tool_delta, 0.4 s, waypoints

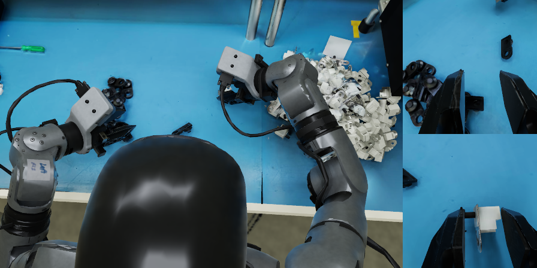R 47 660 380, -62 74 27, 33 -7 94, 32. L -138 618 293, 64 55 54, 61 6 -79, 32. Camera 705, 0 92 39, 100 0 0

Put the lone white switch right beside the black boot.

R520499489500503498468 L500500500500499500501
